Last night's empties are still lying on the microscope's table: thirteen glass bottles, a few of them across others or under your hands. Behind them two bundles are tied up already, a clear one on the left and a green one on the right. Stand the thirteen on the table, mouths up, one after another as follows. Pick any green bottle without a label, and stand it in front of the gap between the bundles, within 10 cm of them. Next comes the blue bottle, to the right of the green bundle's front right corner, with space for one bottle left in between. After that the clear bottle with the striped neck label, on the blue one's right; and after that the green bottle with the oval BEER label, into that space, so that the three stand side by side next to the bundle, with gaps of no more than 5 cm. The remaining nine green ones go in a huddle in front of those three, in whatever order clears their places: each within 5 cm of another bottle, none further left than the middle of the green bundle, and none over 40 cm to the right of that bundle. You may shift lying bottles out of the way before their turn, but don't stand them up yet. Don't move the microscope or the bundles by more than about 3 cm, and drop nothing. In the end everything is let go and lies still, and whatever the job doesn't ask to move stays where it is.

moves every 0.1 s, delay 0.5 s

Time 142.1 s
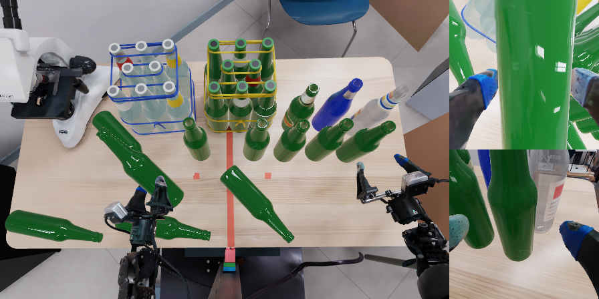C576 R595681289474527593596501527092e591624210 L458681275510513599576435500065e459645178

R461494489494490504500 L521496495505510502490
R461493491494490504500 L520495496506510503490e486499505
R474497493495494503500 L512497498504505501490e485498505
R474496495495493503500 L512498497503506502490
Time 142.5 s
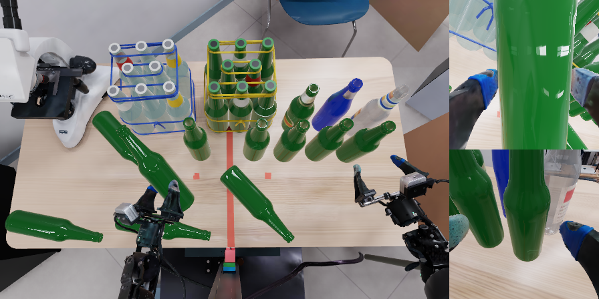C576 R588678286467529590594504533092e593619209 L466680274523507597577438487065e454645178

R467496495494491503500 L516497497504508502490
R461492496494490503500 L520495497505509502490
R474494497496494502500 L512497498503505501490
R475491498496494502500 L511497499503506501490e487500509
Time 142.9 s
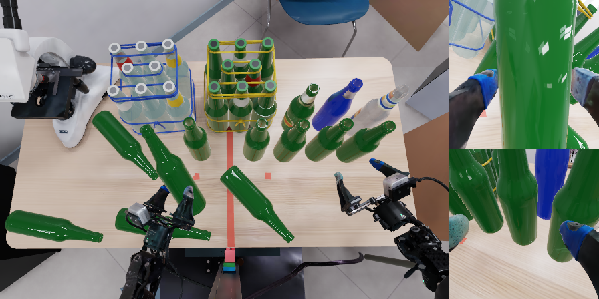C576 R575675283455533583589510544092e595612209 L475678272536501593576442471065e452645180

R469491497494492503500 L516497499505508502490e485500513
R461487497494489504500 L521496498506510502490
R474491498497493502500 L512499499503505501490
R476487498498493502500 L511498500503505501490
